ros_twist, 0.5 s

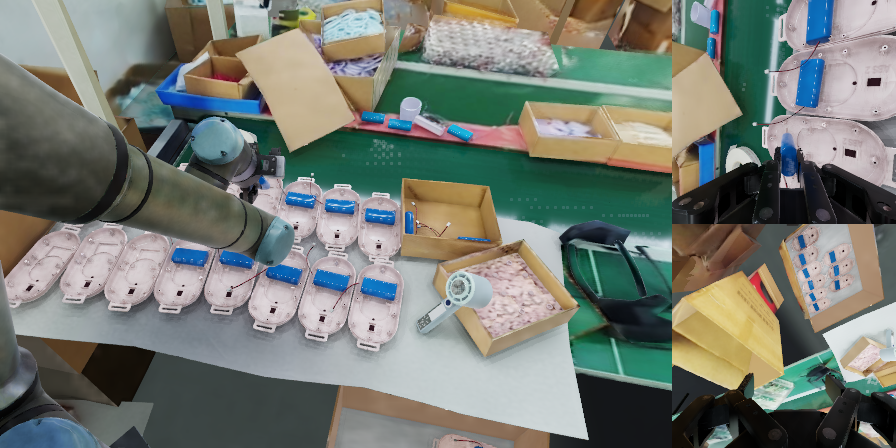R 370 -362 428, 48 -2 -87, 0 100 -2, 87. L 550 628 75, 44 37 -82, -63 -52 -58, 19. Camera 147 1 749, 48 45 -75, 69 -73 1

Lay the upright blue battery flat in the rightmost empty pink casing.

right_twist: {linear: {x: 0.000, y: 0.000, z: 0.000}, angular: {x: 0.00, y: 0.00, z: 0.00}}
right_gripper: {position: 0.088}
left_twist: {linear: {x: -0.005, y: -0.005, z: -0.014}, angular: {x: 0.00, y: -0.01, z: 0.02}}
left_gripper: {position: 0.032}
